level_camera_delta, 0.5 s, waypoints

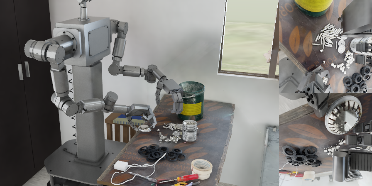R 27 882 1809, 24 86 -45, -96 15 -23, 67, tips -58 -54 144, -86 -145 147, -47 -138 137, -5 -90 65. L 166 763 1868, -38 92 -2, 80 32 -50, 98, tips -59 61 142, -82 170 130, -60 197 128, -11 105 32. Camera 926, 0 34 94, 100 0 0

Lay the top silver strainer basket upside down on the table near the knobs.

R497508501500501499498t500501500i500501500m500500500r500500499 L500500500500500500501t500500500i500501500m500500500r500500500
